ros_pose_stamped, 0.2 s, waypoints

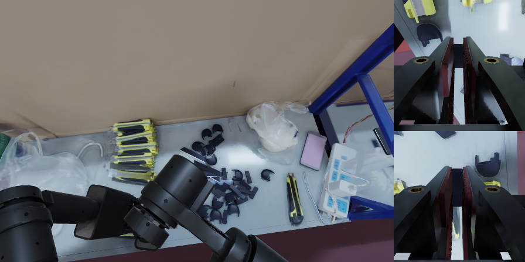R 429 137 79, 2 16 -99, -99 17 1, 11. L 434 166 80, -5 -26 -97, 98 -18 0, 10. Camera 435 17 723, 36 0 -93, -2 -100 -1
right_pose: {position: {x: 0.4293, y: 0.1370, z: 0.0785}, orientation: {x: -0.643, y: 0.762, z: 0.053, w: 0.058}}
right_gripper: {position: 0.0106}
left_pose: {position: {x: 0.4344, y: 0.1658, z: 0.0802}, orientation: {x: 0.762, y: 0.634, z: -0.101, w: 0.084}}
left_gripper: {position: 0.0099}

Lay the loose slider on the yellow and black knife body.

right_pose: {position: {x: 0.4290, y: 0.1370, z: 0.0785}, orientation: {x: -0.644, y: 0.761, z: 0.053, w: 0.058}}
right_gripper: {position: 0.0319}
left_pose: {position: {x: 0.4341, y: 0.1658, z: 0.0805}, orientation: {x: 0.763, y: 0.634, z: -0.102, w: 0.082}}
left_gripper: {position: 0.0084}
